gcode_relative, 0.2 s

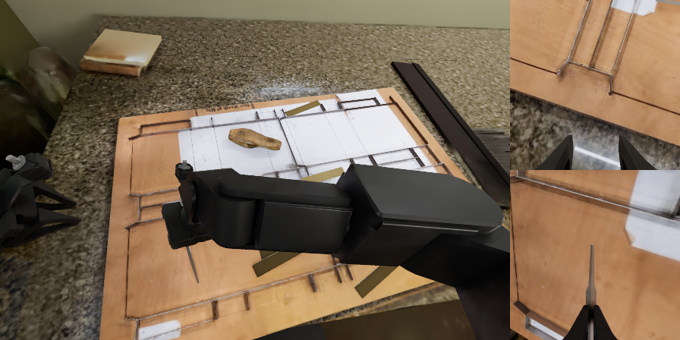R 396 197 73, -12 37 -92, 30 -87 -39, 4. L 436 386 126, 23 -46 -86, -89 -46 1, 33. Camera 284 110 506, 50 -11 -86, -9 -99 8

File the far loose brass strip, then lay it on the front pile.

T1 G91 G1 X-1.3 Y4.7 Z-7.3 A0.2 B-0.3 C0.0 S0.0
T2 G91 G1 X-0.7 Y-0.4 Z-0.2 A0.0 B0.0 C0.0 S34.0
